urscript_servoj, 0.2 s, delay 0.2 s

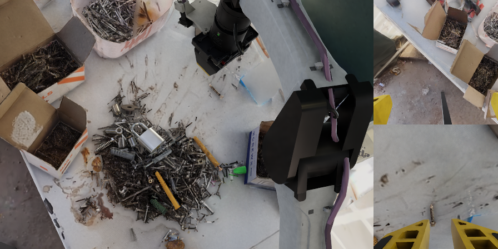R joints 29 142 131 -81 4 -29, 417 -90 62, 0 -7 -100, 85 -52 4, 20. L joints 13 76 99 -83 6 10, 275 356 328, 51 2 -86, 2 -100 -1, 94. Camera -3 -7 718, 39 -9 -92, 27 -94 21
servoj([0.5097, 2.4861, 2.2879, -1.4124, 0.0647, -0.5119]) # right
rq_move(202) # right
servoj([0.2228, 1.3254, 1.7262, -1.4408, 0.0991, 0.1798]) # left
rq_move(0) # left

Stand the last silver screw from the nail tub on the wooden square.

servoj([0.5203, 2.5551, 2.3673, -1.5703, 0.1306, -0.4850]) # right
rq_move(201) # right
